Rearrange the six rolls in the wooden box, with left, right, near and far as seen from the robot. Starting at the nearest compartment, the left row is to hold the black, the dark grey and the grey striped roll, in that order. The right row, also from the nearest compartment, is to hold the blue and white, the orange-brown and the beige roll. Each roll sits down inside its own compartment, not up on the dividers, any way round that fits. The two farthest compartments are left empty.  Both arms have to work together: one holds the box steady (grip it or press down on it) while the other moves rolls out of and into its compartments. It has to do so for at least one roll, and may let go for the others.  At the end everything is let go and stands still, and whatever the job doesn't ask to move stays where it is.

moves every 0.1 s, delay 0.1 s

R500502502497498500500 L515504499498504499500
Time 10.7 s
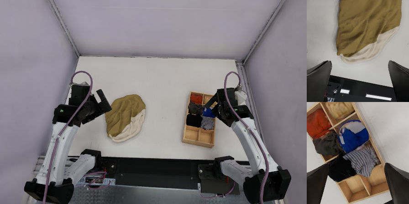C560 R584701354525579555575520437087 L443688349502580560588469537088

R500504504494496501500 L530508498495507498500
R499505507492493501500 L542511498493510497500
R499501508494493501500 L532509498494506498500
R499495510496493501500 L530510500493504498500
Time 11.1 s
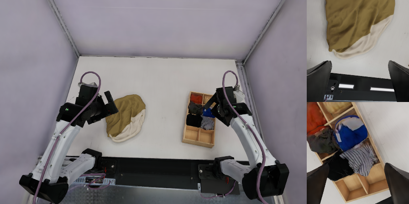C560 R584705355522585549577515438087 L455690348512583555591469527088

R499493511496492501500 L532508500495504498500
R499494512494491501500 L539506500495506497500
R500495510495492501500 L533503501497505497500
R499496509495492501500 L534502505497504496500
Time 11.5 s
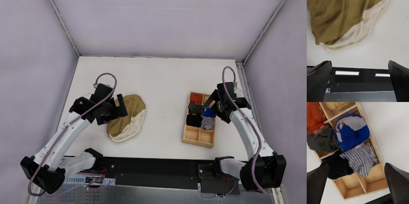C560 R583706357518588544581512442087 L465696345516588544594473522088

R499496508494492501500 L538499506498505495500
R499496511493491501500 L546499506497507494500
R500496510495493501500 L541498505498507493500
R500497509495492501500 L541499505498507493500
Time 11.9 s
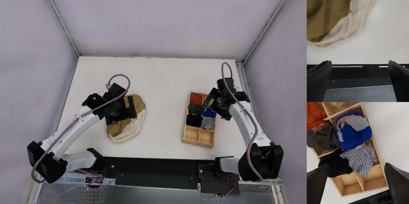C560 R583707359514592538584509446087 L476699345519591537595473516088

R500496507494492501500 L543498504497507492500
R500496510493491501500 L550499504496509492500
R501496509495493501500 L544498504497508493500
R501498508494493501500 L544499503497508493500
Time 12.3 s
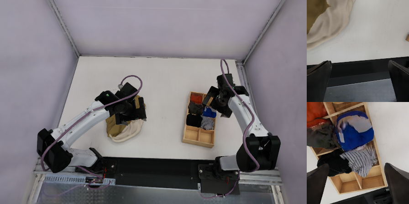C560 R582708360511594532587507451087 L486702344524592530595471510088

R501498507494492501500 L545499502496508492500
R501497510493491501500 L551499502495510492500
R501497508494492501500 L544500502496508493500
R501497507494493501500 L544500501495508493500
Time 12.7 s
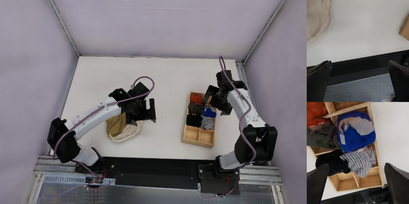C560 R582710363508597525590504457087 L499705344529593520595469503088

R501498506493492502500 L545499500495509492500
R501499508492492502500 L551499500494510492500
R501499507493493501500 L544500500495509493500
R501499505493493501500 L543501499495510493500
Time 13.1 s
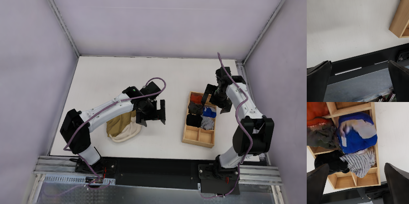C560 R582711364505598518592502461087 L510708343533593513594467498088

R501498505493492501500 L544500498495510493500
R501499507492491502500 L550500498494512492500
R501499506493493502500 L543500497495511493500
R501502504492493502500 L541505496495511494500
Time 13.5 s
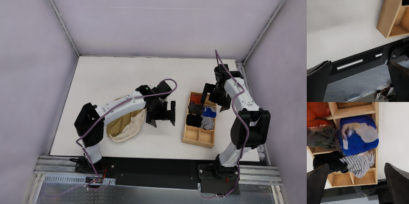C560 R582712367503599510595500468087 L524711342538593502592463491088

R501504503492492502500 L539507495495511494500
R501504505492492502500 L542507496495511494500
R502504505493493502500 L535507495495510494500
R502504503495495501481 L527508495497507495460
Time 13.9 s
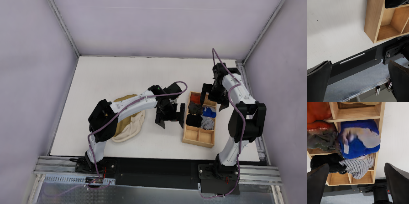C560 R582715368501600502597499474087 L534716341539592494591460486088

R502504502496496501481 L520507496498505496460
R502504501498497501486 L518506498500504495465
R502504502498497501500 L518506499500503495491
R501503502 L516505499500503496494
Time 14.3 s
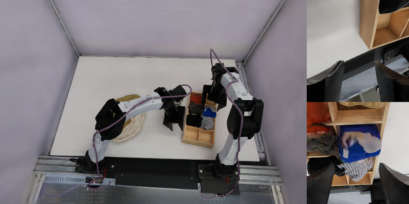C560 R582717368501600499597499477069 L538720340540591491590459484042

R501504503 L514505498500502496500
R501504503 L513505498499502497500
R501505503499499501500 L513503499500502497500
R501506503 L512504498499502497500
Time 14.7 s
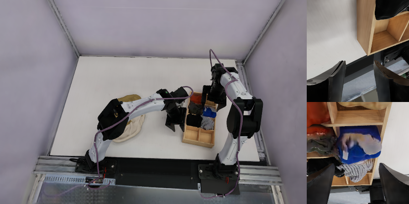C560 R582718368501600498598499478069 L540722340540591491589459483041

R501506503 L511503499499501497500
R501504503 L511499499500501497500
R501502502 L509496500500501496500
R501501502 L508496499500501497500
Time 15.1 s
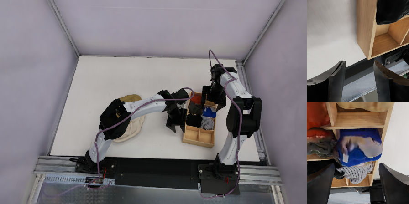C560 R582720369501600498598499478069 L541724340540591490589459483041

R501501501 L507496500500501497500
R502501501 L507496499
R502501501 L506496499
L505496499
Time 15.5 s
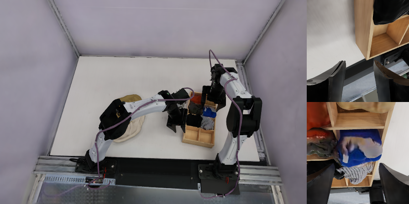C560 R582720369500600498598499479069 L542724340541591490589458482041

L503498500
L502499500
hold
hold
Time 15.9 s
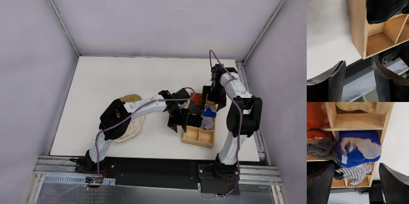C560 R583720369500600497598499479069 L543723340543590490588456482041

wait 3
R500501499 L504504498
R501503498 L508507496
R501508498 L511515496500499500492
R501512498500501500500 L512520497500499500492
R501517497 L510519500500499500486
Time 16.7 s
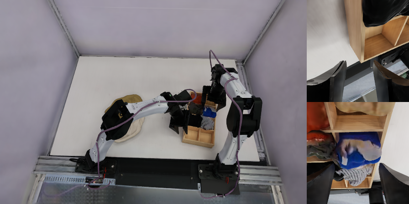C560 R583721369500600498598499479069 L546726338543590489588456482034

R501520498 L506516501500498501491
R501519499 L502510502500499501488
R501517499 L501504502501499500493
R501512500 L500501502501499500490
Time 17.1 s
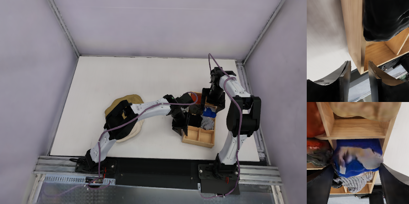C560 R583726369500600498598499479069 L547730338543590489588456483020

R500508499 L500500502501499500494
R500505498 L499501501501499500492
R500504497 L498501501501499501495
R500504496499501500460 L498501501501500501495
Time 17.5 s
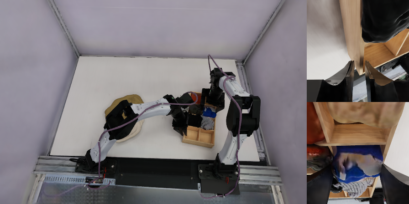C560 R583727369500600499598500479069 L548730338543590489588456483012

R500504496499501500460 L498501501
R500503496499501500460 L498501501
R500502496499501500460 L498501501
R501502496499500500460 L498501500501500501505
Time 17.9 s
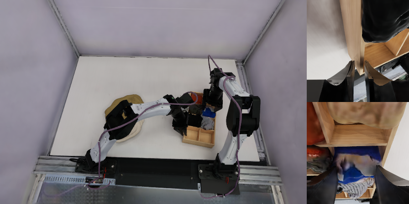C560 R583728369500600499598500478050 L548730338543590489588456483012

R501501496499500500460
R500493490496500500490
R501485483493500500490
R501470483493500500490
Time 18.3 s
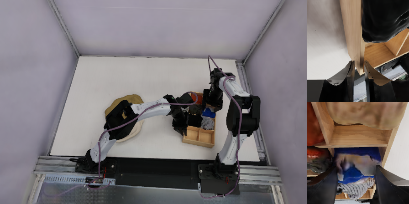C560 R583728369500600499598500478051 L548730338543590489588456483012

R500455485494500500490
R500452487494500500490
R500445487495500500490
R500442486496500500490
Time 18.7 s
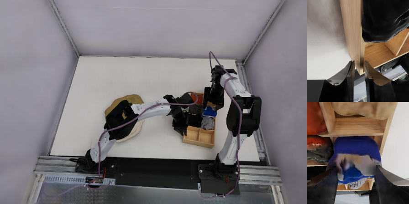C560 R583721369500600497598499478051 L548730338543590489588456483012

R499447486496500500490
R500444486497500500490
R500442487
R500446492
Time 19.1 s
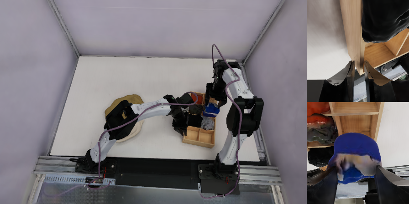C560 R583708367500600492598498478051 L548730338543590489588456483012

R496459479
R493473463
R491480455500500500490
R489479453503500500490
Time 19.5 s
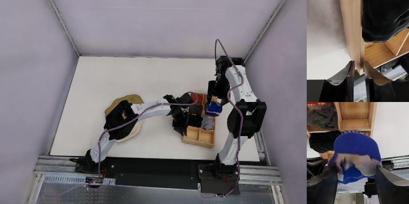C560 R583702362500600491597498477051 L548730338543590489588456483012

R487481456506500500490
R488486460505500500490
R488491461506500500490
R488496464506500500490
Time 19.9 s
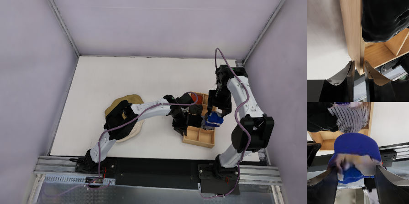C560 R580699345500600492597498477051 L548730338543590489588456482012

R488498466506500500490
R489505472506500500490
R491510479507501501490
R492515484506501501490
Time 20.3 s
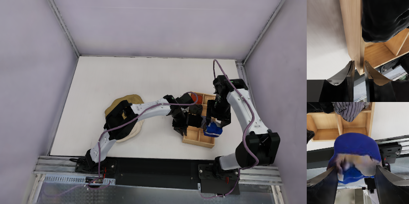C560 R577703333501600492598498478051 L548730338543590489588456482012

R494508494506501501490
R494507503506500501490
R495507508506500501490
R496509507505500501490
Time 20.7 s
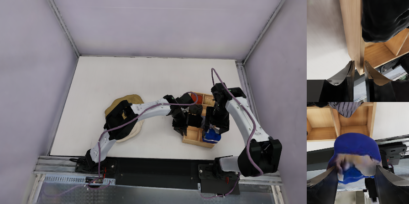C560 R576708329501600493597498477051 L548730338543590489588456482012

R496507506505499501490
R496505507506499501490
R496504507506499501490
R496503507505499501490
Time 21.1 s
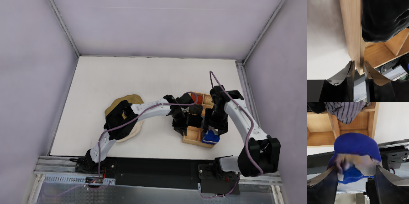C560 R576712329501600493597498477051 L548730338543590489588456482012

R496502507505499501490
R496501507505499501490
R496499506505499501490
R496496506504499501490
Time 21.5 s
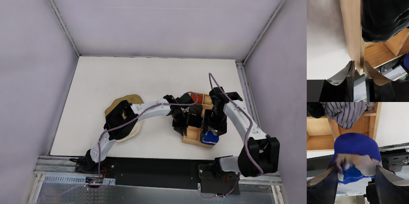C560 R576714330501600494597498477051 L548730338543590490588456482012

R496494506504499501490
R497493505504499500490
R497493505504499500490
R497493505504500500490
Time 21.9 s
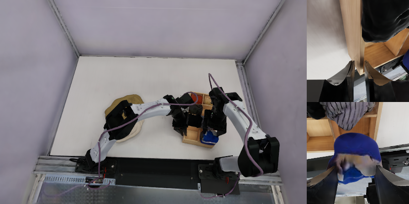C560 R575714330501600494597498478051 L548730338543590490588456482012

R498494506504500500490
R499495505503500500490
R500496505
R500497504
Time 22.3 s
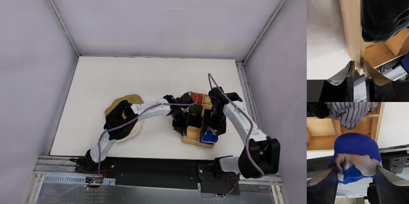C560 R575713330500600497597499478051 L548730338543590490588456482012

R501498502
hold
hold
hold
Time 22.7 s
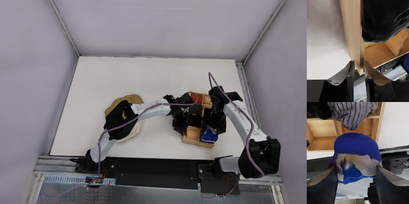C560 R575713331500600498597499477051 L548730338543590490588456482012

R502502503
R503503506
R502506507
R501508508501499500490
R501513507
R502517506501499500490
R502526503
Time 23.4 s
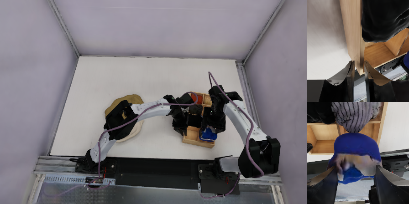C560 R574713334500600502597501478051 L548730338543590490588456482012

R503535500
R503538497497500499490
R503539496496500499490
R502531498497500500490
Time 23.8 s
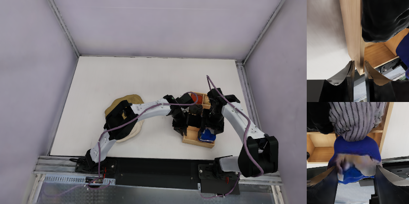C560 R575720334500600501598500478051 L548730338543590490588456482012

R502522497
R502515497498500500518
R502512496497500500518
R503510496497500500517
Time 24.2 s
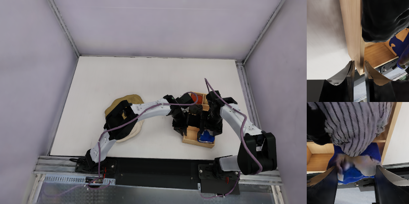C560 R575724334500600501598500478066 L548730338543590490588456482012

R503510494496500499500
R503510493496500499500
R503510493496500499500
R503509494496500499500
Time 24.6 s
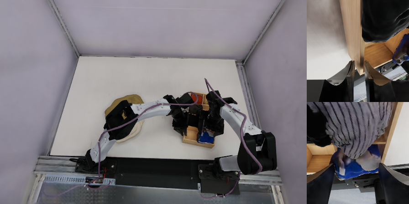C560 R575725334500600501598500478067 L548730338543590490588456482012

R503499492496500499500 L500500500500500500530
R502489492496500500500 L500500500500500500530
R502476491496499500500 L501496500499500499523
R502464490496499499500 L507487501499501495500
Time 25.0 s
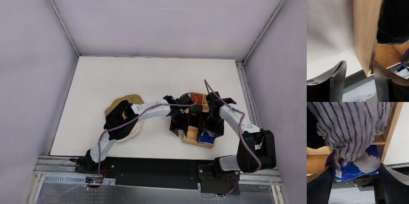C560 R575726332501600496597498477067 L545733338538592491590461483041

R501455494 L498468503500501494500
R500453494 L489450504500501494500
R492465504 L478444506500501494500
R484479516499500500500 L470443510500501493500
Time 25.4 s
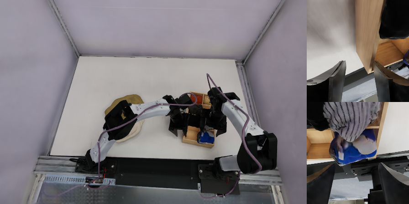C560 R575715333501600496597499478067 L542728337537592490591462483041

R477490527 L466450512500501493500
R481496521 L476467507499502494500
R479496525501501500500 L476475504498503495500
R477495529503502501500 L476477502498504494500
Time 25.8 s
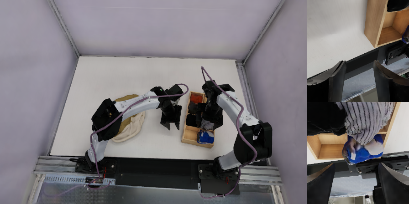C560 R571714339501600493598497479067 L532718341538592493591461485041

R473494536504501501500 L472475504498504494500
R477496531504502501500 L477472506500503492500
R483502523504502501500 L482471506501503491500
R487505515503502501500 L486475503500504492500
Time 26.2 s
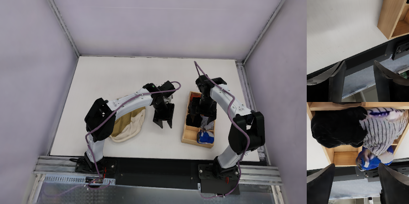C560 R565715349501600494598497479067 L522715343537593492591462485041

R489506513503502501500 L488478502499504492500
R489507512503501501500 L490480504499503492500
R490505511503501501500 L492481503500503492500
R491504509503501501500 L495481502500503492500
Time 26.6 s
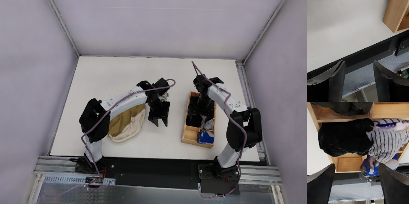C560 R563718351501600495598498478067 L516713344537593490591462485041

R492504508 L497480502500503492500
R492504507 L498481502500502492500
R492505506 L497482502500502492500
R492504505 L498482502500502492500
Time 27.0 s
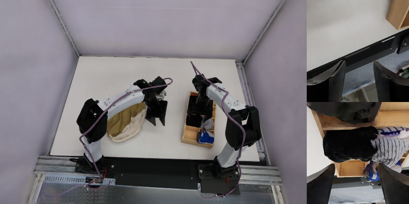C560 R563720353501600496598498478067 L513712344537593490591462484041

R493502503 L501483502500502492500
R494500502 L504484502500502492500
R495499501 L506485502500502492500
R495498500 L506485502500502492500
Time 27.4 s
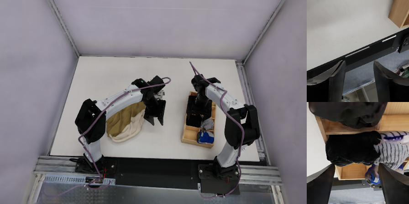C560 R562721354501600497598499478067 L512711344536593490591462484041

R495498500 L506485502500502492500
R496498500 L506485502501501492500
R498498500 L506487502501501494500
L506491502502501495500
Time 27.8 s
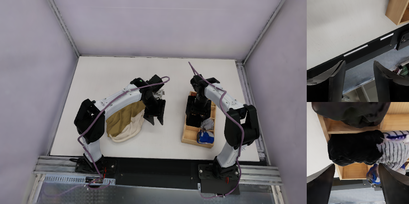C560 R561721354501600497597499478067 L512709344541591488589458484041

R500498501 L505496503501500497500
L504499504
L503499504
L503499504
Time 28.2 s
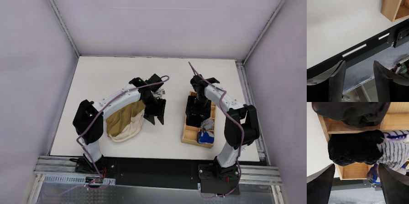C560 R561721354501600497597499477067 L513707344543590488588456483041

L502500504
L501501502
L500502501
L499503500
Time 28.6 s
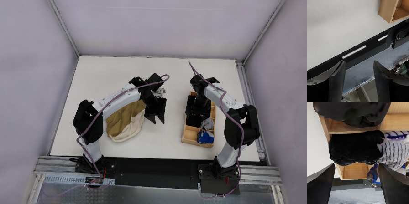C560 R561721354501600498597499477067 L514707345544589489587455482041

L499503500
L499503500
L499503500
L499503500
L499503500
L499503500
L499503500
R497505501 L499502500
R495511501501500500500 L499502500
R496516501 L499502500
R496520501 L499502500
R499522499 L499502500
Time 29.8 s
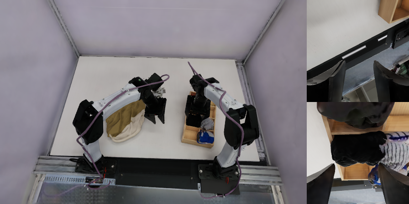C560 R560722355500600499598499478067 L514707345544589489588455483041

R500521499 L500502500
R499516499 L500502500
R499513499 L500502499
R500511498
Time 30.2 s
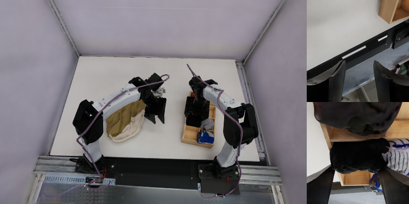C560 R560725355500600499598499478067 L514707345544589490588455483041

R500510497
R500510497499501500460
R500509497499501500460
R500508497499501500460
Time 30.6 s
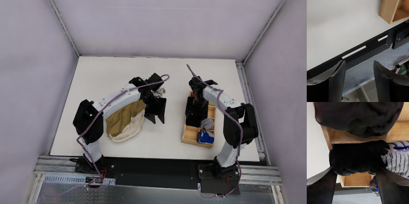C560 R560726355500600499597500478054 L514707345543589489588455483041

R501507497499501500460
R500506497499501500460
R500505497499501500460
R502497492496501499490
